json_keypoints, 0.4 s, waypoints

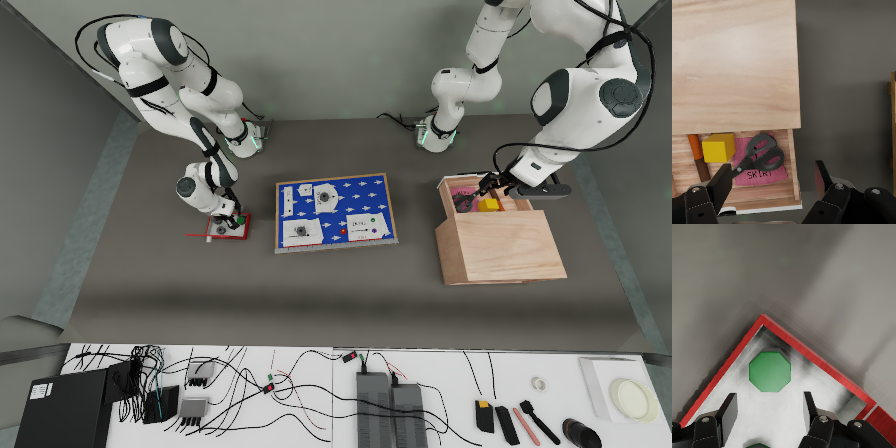R 458 -502 45, -1 0 -100, 81 58 0, 59. L 502 505 396, 0 0 -100, 0 -100 0, 72. Camera 833 38 1054, -33 -4 -94, 0 100 -4
{"right": {"points": [459.2, -502.5, 165.0, 426.5, -524.9, 45.1, 490.4, -479.2, 44.9]}, "left": {"points": [501.1, 505.7, 515.7, 501.6, 459.2, 395.8, 501.8, 551.5, 395.5]}}

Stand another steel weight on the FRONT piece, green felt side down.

{"right": {"points": [458.1, -501.3, 152.8, 426.6, -524.4, 32.7, 490.1, -477.3, 33.0]}, "left": {"points": [501.2, 505.6, 515.7, 501.6, 459.7, 395.7, 501.8, 551.3, 395.6]}}
